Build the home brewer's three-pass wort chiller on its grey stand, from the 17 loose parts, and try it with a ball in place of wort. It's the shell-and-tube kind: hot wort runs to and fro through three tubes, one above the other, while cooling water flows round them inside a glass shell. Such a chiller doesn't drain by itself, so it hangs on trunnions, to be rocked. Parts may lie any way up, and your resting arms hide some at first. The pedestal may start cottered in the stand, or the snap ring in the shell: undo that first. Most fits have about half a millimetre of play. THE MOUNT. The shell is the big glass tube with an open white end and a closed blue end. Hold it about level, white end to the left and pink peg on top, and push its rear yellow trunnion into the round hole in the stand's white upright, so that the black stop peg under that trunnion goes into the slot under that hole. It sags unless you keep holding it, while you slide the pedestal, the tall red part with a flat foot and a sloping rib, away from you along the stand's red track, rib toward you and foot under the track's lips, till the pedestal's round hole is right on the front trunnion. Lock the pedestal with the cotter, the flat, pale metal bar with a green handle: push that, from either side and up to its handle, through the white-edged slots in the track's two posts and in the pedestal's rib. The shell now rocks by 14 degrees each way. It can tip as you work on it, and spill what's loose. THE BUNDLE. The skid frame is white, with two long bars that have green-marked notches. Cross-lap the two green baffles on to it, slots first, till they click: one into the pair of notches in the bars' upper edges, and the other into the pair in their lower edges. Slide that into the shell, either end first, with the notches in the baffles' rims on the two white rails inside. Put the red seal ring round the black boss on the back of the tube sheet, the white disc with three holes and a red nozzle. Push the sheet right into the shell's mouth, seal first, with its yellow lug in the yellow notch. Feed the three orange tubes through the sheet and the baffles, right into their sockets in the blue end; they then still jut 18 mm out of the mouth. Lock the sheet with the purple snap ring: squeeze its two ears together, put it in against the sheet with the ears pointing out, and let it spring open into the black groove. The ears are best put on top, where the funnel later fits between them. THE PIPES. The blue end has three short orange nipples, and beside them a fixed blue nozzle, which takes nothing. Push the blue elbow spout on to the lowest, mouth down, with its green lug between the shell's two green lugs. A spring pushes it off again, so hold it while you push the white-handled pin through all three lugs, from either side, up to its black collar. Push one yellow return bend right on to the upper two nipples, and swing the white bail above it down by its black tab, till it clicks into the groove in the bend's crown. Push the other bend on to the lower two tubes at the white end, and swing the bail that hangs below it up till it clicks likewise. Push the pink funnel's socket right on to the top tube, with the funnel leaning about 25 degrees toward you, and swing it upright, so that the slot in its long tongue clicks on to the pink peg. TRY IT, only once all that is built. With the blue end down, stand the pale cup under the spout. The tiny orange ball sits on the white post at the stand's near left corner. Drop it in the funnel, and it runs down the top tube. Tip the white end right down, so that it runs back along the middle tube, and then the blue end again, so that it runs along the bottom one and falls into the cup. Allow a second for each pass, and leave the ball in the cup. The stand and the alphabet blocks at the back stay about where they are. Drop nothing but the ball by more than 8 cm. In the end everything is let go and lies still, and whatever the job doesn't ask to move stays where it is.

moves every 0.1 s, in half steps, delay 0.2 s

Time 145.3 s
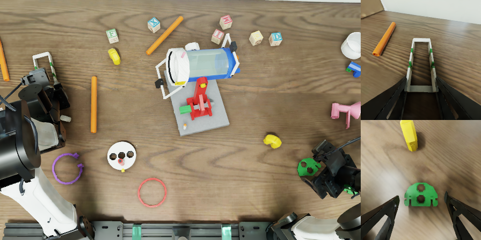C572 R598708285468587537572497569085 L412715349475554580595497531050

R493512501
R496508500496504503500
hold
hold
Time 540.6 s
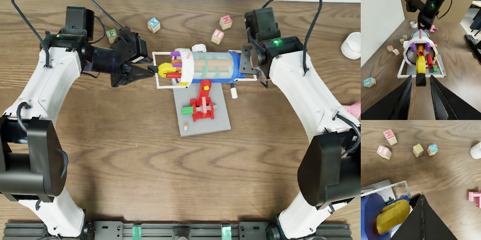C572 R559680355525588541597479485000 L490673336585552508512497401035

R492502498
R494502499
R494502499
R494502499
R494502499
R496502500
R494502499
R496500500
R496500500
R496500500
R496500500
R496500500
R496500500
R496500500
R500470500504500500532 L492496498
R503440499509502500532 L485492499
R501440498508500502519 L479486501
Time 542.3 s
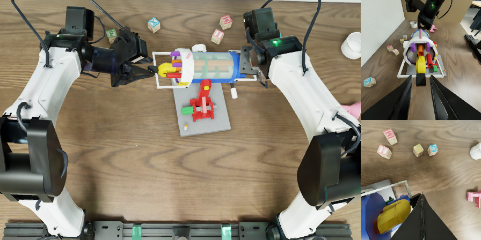C572 R559679354527587541596478485012 L489673336585552508512496401035

R499442497510500502500 L479484503507502499500
R500438500513502502500 L480480500507502499500
R500432500515502501500 L484476497506504496500
R500428500517502501500 L499460493507504494500
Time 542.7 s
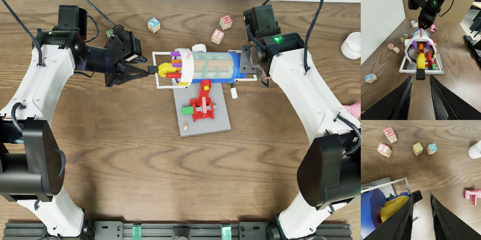C572 R558678353526589538596477486031 L485671335585552508513494401035

R502422501517504501500 L511448492509506491500
R503418504519504502500 L526422479509508486500
R504416506521504501500 L537394469510508483500
R515430501518504500500 L553362450506508478500
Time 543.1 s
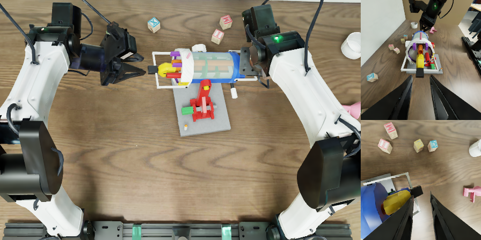C572 R557676351526590536597477488031 L485667334586550507513492401035

R527444495513506500500 L567338430500508478500
R542448500515508501500 L574334409483504479500
R556450509519508498500 L571344397471498482500
R592460502517508497500 L559362384456486490500
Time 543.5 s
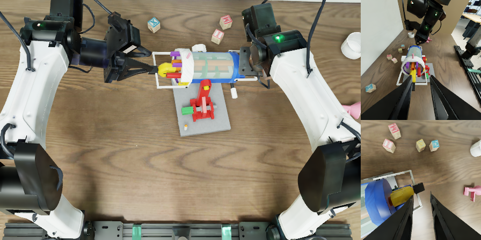C572 R556675350523590536597480489031 L493647327590543504509491401035

R629470495516508494500 L547376378446478497500
R669482474512510493500 L504414407465466508500
R686486462511506490500 L466452442488458521500
R689492443510502487500 L448488475504462524500
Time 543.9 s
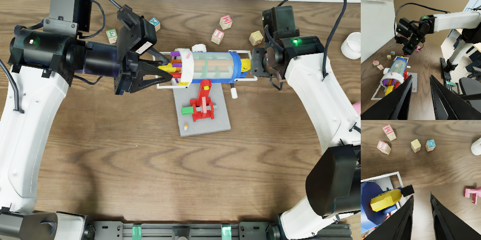C572 R569677349519591538598485486031 L502626308592540502514473405035

R682496434511500485500 L445508494514472527500
R670500417510498483500 L461520503508482520500
R661500408511496481500 L477522502507490514500
R651502392510496478500 L487516498505494509500
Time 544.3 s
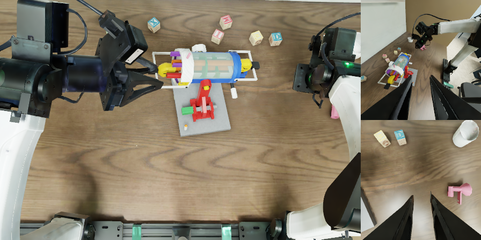C572 R596683339520590539597486482031 L495623306586548517531478407035

R643504384511496477500 L491512496504496506500
R623506390509496476500 L494508495504498506500
R604508401509494476500 L494506493505498504500
R570522447503494479500 L494504493505498504500
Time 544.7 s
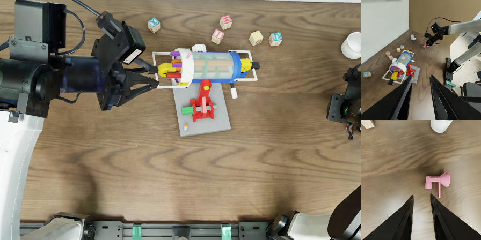C572 R618689322523587543597484480031 L494625306585550519533479408035

R543534485498494486500 L497502496
R529522499497498488500
R524512487495504491500
R527490486499506488500
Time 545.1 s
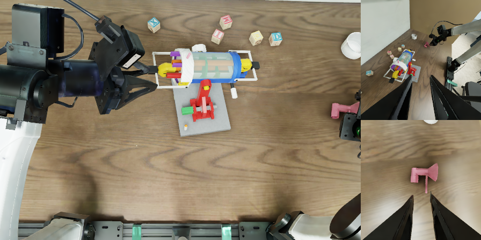C572 R624697317523586545597482485031 L494625305583551520534482408035

R528484489500506487500
R528484487500508487500
R530484488500508487500
R527484486499508488500
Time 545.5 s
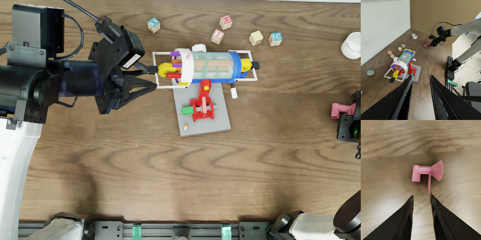C572 R623697318522586545597482486031 L493625306583551521534482408035

R523486489501506489500
R518486491502506492500
R512488494501504494500
R506494496
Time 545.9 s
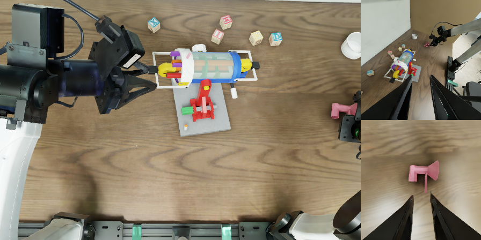C572 R626696317527585544596478485031 L493625306583551521534482408035

hold
hold
hold
hold
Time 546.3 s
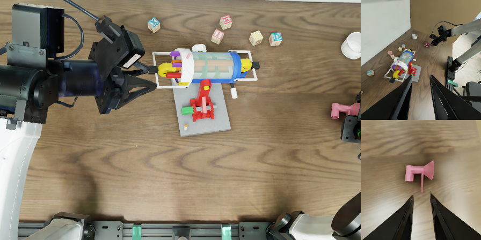C572 R626696316529585544596476484031 L493625306583551521534482408035

R505510504500502500495
R510520507499506497495
R511532510499508497500
R506548505497510501500
R502558505496508505500
R500556509495506506500
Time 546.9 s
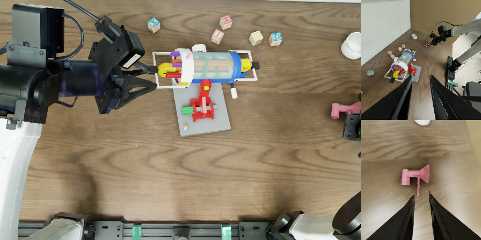C572 R630697318534582546594472480027 L493625306583551521534482408035

R505540522498504504500
R511526532501502503500
R511520532
R512516530
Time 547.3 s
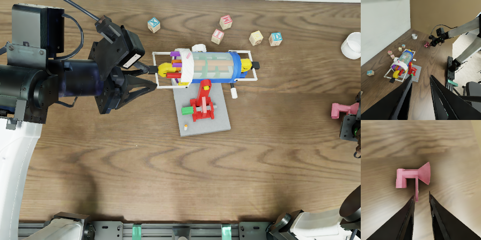C572 R631702319534583545594473478027 L493625306583551521534482408035

R510514529
R509516528
R496522518498500504500
R486528507497500507500
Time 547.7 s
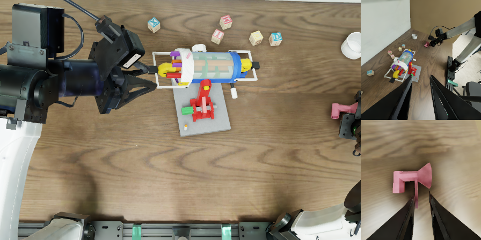C572 R633705321534583545594473478027 L494625306583551521534482408035

R486522507497500505500
R488520506497500505500
R487522505497500505500
R487522505497500505500
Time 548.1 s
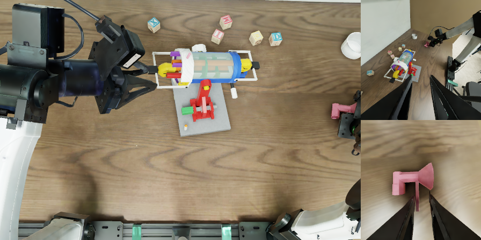C572 R632706321534583545594473478027 L494625306583551521534482408035

R488522503497500505500
R488522503497500507500
R490518502497500505500
R495510502
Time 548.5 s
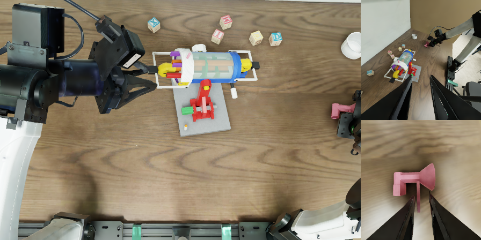C572 R632707322533583544594474479027 L494625306583551521534482408035

R497502501
hold
hold
R500500500500500500473
